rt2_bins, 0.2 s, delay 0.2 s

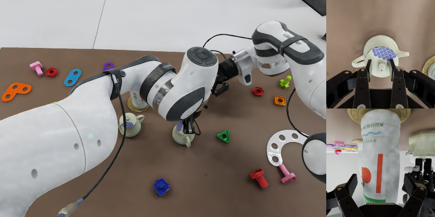R 657 -108 109, -38 87 -31, -92 -40 0, 88. L 496 -70 86, -1 1 -100, 100 6 -1, 34. Camera 167 0 762, 51 2 -86, 4 -100 0

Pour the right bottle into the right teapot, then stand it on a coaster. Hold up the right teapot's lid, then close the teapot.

0 128 128 128 128 128 128 1 128 128 128 128 128 128 155
